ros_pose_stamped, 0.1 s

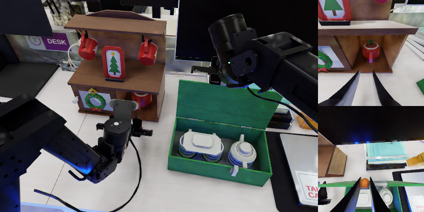R 446 -121 251, 73 -5 -68, -7 -100 0, 18. L 442 144 59, 96 -3 -27, -4 -100 -1, 31. Camera -17 -6 607, 68 8 -72, 12 -99 0
right_pose: {position: {x: 0.4461, y: -0.1208, z: 0.2507}, orientation: {x: 0.916, y: -0.031, z: 0.400, w: 0.015}}
right_gripper: {position: 0.0179}
left_pose: {position: {x: 0.4417, y: 0.1443, z: 0.0591}, orientation: {x: 0.796, y: -0.019, z: 0.605, w: 0.006}}
left_gripper: {position: 0.0307}

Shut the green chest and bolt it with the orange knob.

right_pose: {position: {x: 0.4077, y: -0.1182, z: 0.2473}, orientation: {x: 0.922, y: -0.033, z: 0.386, w: 0.012}}
right_gripper: {position: 0.0047}
left_pose: {position: {x: 0.4377, y: 0.1806, z: 0.0686}, orientation: {x: 0.789, y: -0.014, z: 0.614, w: 0.009}}
left_gripper: {position: 0.0315}
